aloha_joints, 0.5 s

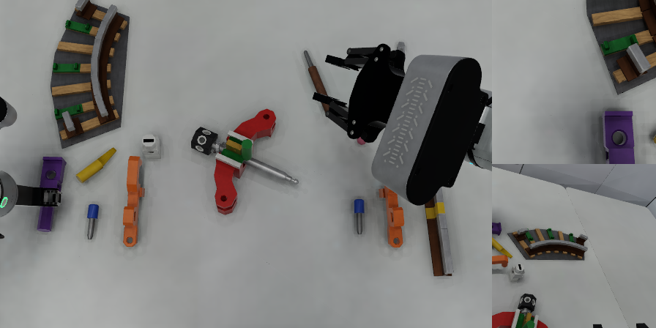R joints 84 47 -13 128 -25 -33 -83, 387 -76 291, 58 54 -62, 81 -30 50, 32. L joints -73 -73 31 -88 -20 13 47, 343 299 41, 26 -1 -97, -3 -100 0, 33. Camera 110 14 790, 35 0 -93, 0 -100 0
[-1.282, -1.268, 0.538, -1.538, -0.350, 0.222, 0.817, 0.52, 1.465, 0.826, -0.226, 2.227, -0.429, -0.574, -1.451, 0.51]

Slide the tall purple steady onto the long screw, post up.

[-1.250, -1.330, 0.540, -1.452, -0.356, 0.198, 0.814, 0.54, 1.465, 0.826, -0.226, 2.227, -0.429, -0.575, -1.451, 0.49]
